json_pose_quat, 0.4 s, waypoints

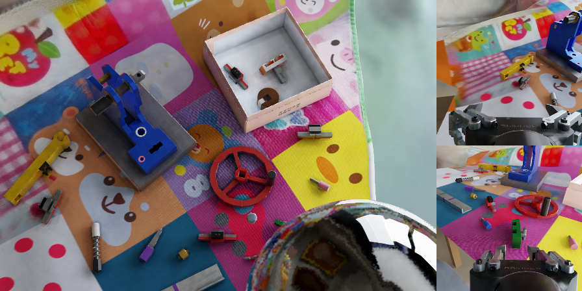R 197 -183 24, 67 55 -51, 66 -75 5, 37. L 300 340 134, 79 -19 -58, -24 -97 -1, 103. Camera 33 93 1113, 35 -15 -92, -40 -92 0
{"right": {"position": [0.197, -0.183, 0.024], "rotation": [0.154, -0.808, -0.316, -0.473], "gripper": 0.037}, "left": {"position": [0.300, 0.340, 0.134], "rotation": [0.050, 0.882, -0.111, 0.455], "gripper": 0.103}}

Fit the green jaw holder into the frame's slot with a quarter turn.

{"right": {"position": [0.216, -0.168, 0.016], "rotation": [0.154, -0.808, -0.316, -0.474], "gripper": 0.036}}
